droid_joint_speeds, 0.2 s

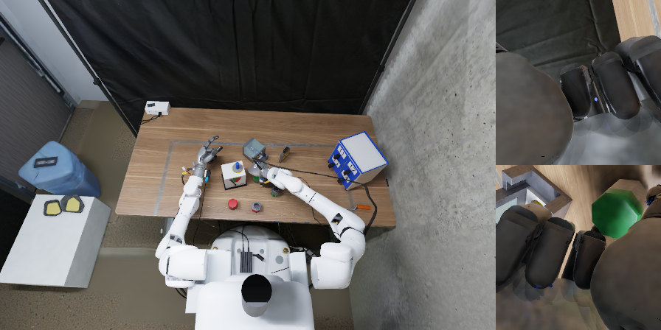R joints -23 -41 -58 -106 -59 8 40, 528 -13 33, 18 -26 -95, -82 -58 0, 61, tips -65 -130 229, -62 -203 229, -27 -140 130, -8 -146 122, 9 -152 116. L joints 48 27 21 -73 -39 -18 -2, 645 193 164, 37 -91 20, 85 25 -46, 96, tips -74 119 217, -79 234 214, -28 152 127, -8 157 118, 9 162 111. Camera -86 39 1314, 47 1 -88, 3 -100 1

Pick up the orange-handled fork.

[0.06, -0.16, 0.18, -0.39, 0.22, -0.01, 0.35, 0.33, 0.000, 0.000, 0.000, 0.000, 0.000, 0.000, 0.000, 0.000, 0.000, 0.000, 0.000, 0.000, 0.000, 0.000, 0.000, 0.00, 0.00, 0.00, 0.00, 0.00, 0.00, 0.00, 0.00, 0.000, 0.000, 0.000, 0.000, 0.000, 0.000, 0.000, 0.000, 0.000, 0.000, 0.000, 0.000, 0.000, 0.000, 0.000]
